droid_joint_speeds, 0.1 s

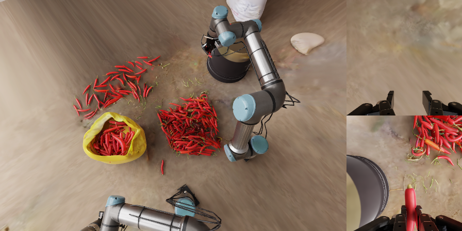R joints 68 -66 61 -85 -90 -8, 661 -426 339, 1 0 -100, 25 97 0, 16. L joints 133 -96 114 -107 -90 -6, 220 689 217, 0 0 -100, -76 65 0, 49. Camera 200 232 1328, 24 -19 -95, -61 -79 0

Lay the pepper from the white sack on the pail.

[-0.39, 0.03, -0.25, 0.23, -0.01, -0.46, 0.81, 0.00, 0.00, 0.00, 0.00, 0.00, 0.00, 0.43]
